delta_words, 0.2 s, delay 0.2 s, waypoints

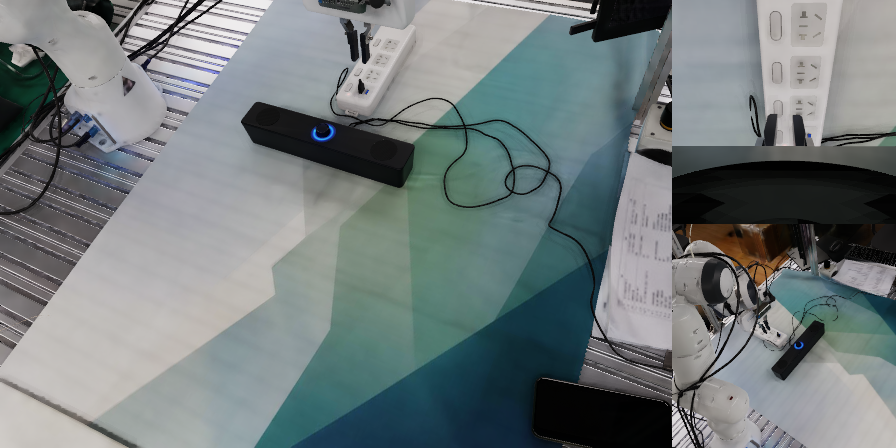R -79 706 794, -9 98 -17, 89 0 -46, 11. Camera 779, -15 84 52, 99 17 0

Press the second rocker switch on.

R left 30 up 76 near 45 tipaway 1 ccw 1 open 28
